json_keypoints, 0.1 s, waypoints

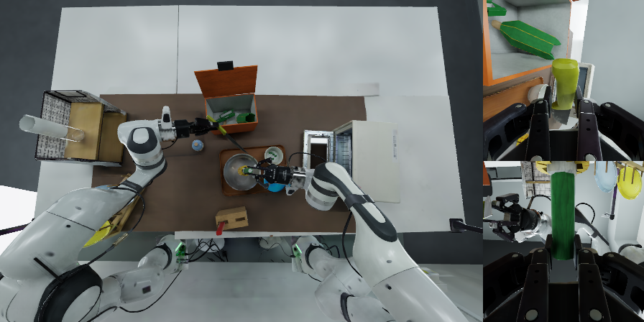R 455 -51 231, 14 99 -5, -99 14 2, 24. L 650 99 224, 20 -93 -33, 11 -31 94, 30. Camera 435 -17 874, 9 0 -100, 0 -100 0
{"right": {"points": [438.1, -169.3, 237.5, 476.5, -53.7, 230.8, 433.1, -47.6, 231.5]}, "left": {"points": [626.4, 209.7, 262.6, 652.7, 91.0, 247.2, 647.1, 106.4, 200.0]}}

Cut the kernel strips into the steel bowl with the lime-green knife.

{"right": {"points": [431.5, -171.3, 235.4, 458.4, -54.1, 229.2, 438.6, -51.3, 229.5]}, "left": {"points": [627.7, 210.2, 262.2, 651.0, 95.7, 233.3, 648.9, 101.9, 214.0]}}
